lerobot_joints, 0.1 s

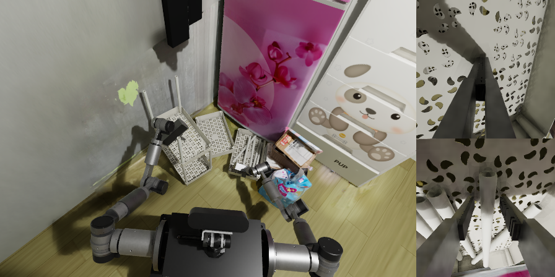R joints 143 -90 -136 -34 26 53 -140, 579 -185 30, 46 6 -88, 17 97 15, 29. L joints -137 -106 96 -70 -8 97 -56, 609 204 295, 28 -33 -90, 57 -69 44, 0. Camera -90 32 1486, 52 2 -86, 8 -100 3
{"right_j1.pos": 143.4, "right_j2.pos": -89.7, "right_j3.pos": -135.5, "right_j4.pos": -33.6, "right_j5.pos": 26.3, "right_j6.pos": 53.0, "right_j7.pos": -140.3, "right_grip.pos": 31, "left_j1.pos": -136.8, "left_j2.pos": -106.2, "left_j3.pos": 96.0, "left_j4.pos": -70.3, "left_j5.pos": -8.0, "left_j6.pos": 97.2, "left_j7.pos": -56.5, "left_grip.pos": 0}

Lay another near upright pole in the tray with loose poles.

{"right_j1.pos": 143.2, "right_j2.pos": -87.8, "right_j3.pos": -134.8, "right_j4.pos": -40.7, "right_j5.pos": 25.8, "right_j6.pos": 58.5, "right_j7.pos": -138.8, "right_grip.pos": 31, "left_j1.pos": -137.4, "left_j2.pos": -106.1, "left_j3.pos": 96.2, "left_j4.pos": -69.1, "left_j5.pos": -8.0, "left_j6.pos": 97.5, "left_j7.pos": -56.6, "left_grip.pos": 0}
